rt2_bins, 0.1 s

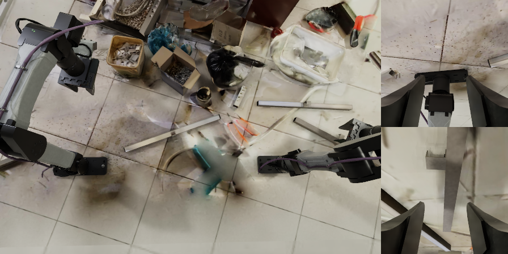R 111 -620 65, 0 -5 -100, -89 45 -2, 55. L 257 334 181, -1 2 -100, -19 -98 -2, 53. Camera -1 4 923, 17 -4 -99, -1 -100 4

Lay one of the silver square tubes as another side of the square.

0 128 128 128 129 129 128 97 128 128 128 128 128 127 98
